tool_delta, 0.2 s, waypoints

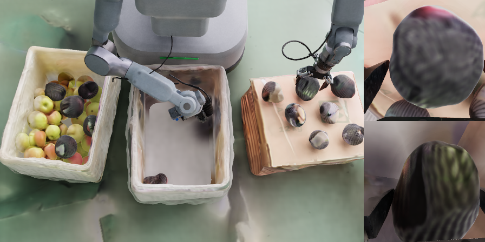R 114 1846 732, 22 92 32, -41 -21 89, 92. L 537 1696 763, -17 97 -19, 97 13 -19, 101. Camera 1924, 2 94 34, 100 -2 0

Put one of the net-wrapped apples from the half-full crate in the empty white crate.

R501499504501499499489 L501501504500500500501
